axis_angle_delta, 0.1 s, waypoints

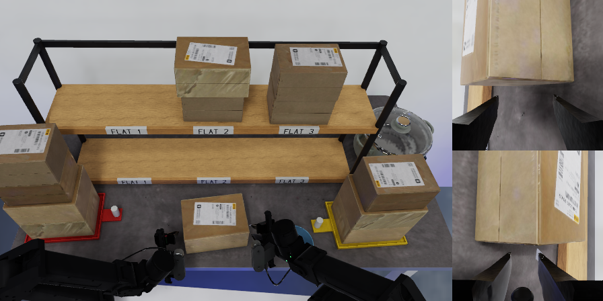R 228 -119 72, 62 50 -60, 64 10 76, 29. L 193 116 55, 80 -33 -51, -56 -10 -82, 58. Camera -246 -16 1084, 61 -1 -79, 2 -100 2

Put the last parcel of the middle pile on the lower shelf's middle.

right position: -1.1 3.9 1.5; rotation: 0.60 0.05 0.80 10.4; gripper: 2.8
left position: -0.2 -4.0 1.3; rotation: -0.66 0.15 -0.74 9.0; gripper: 5.9
